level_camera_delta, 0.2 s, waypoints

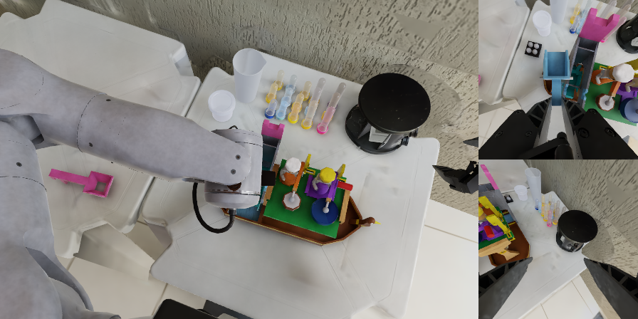R 431 609 269, -25 79 57, 81 -16 57, 82. L -4 656 225, 0 96 27, 100 1 -4, 14. Camera 897, 0 92 39, 100 0 0

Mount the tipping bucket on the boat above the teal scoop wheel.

R500500500500500500501 L514500487500509500486
